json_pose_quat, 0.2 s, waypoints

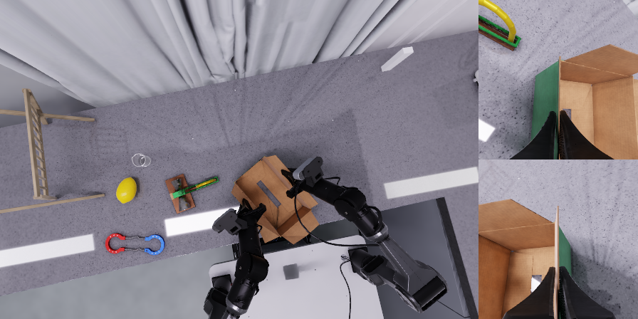R 415 -23 135, 48 55 -69, 47 -82 -33, 3. L 344 131 133, 62 -6 -78, 45 -79 42, 3. Camera 430 129 867, 8 -1 -100, -20 -98 0
{"right": {"position": [0.415, -0.023, 0.135], "rotation": [0.245, -0.901, -0.174, -0.312], "gripper": 0.003}, "left": {"position": [0.344, 0.131, 0.133], "rotation": [0.134, 0.896, 0.296, 0.302], "gripper": 0.003}}

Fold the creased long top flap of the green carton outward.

{"right": {"position": [0.417, -0.023, 0.136], "rotation": [0.246, -0.902, -0.172, -0.311], "gripper": 0.000}, "left": {"position": [0.336, 0.122, 0.131], "rotation": [0.138, 0.900, 0.287, 0.299], "gripper": 0.000}}
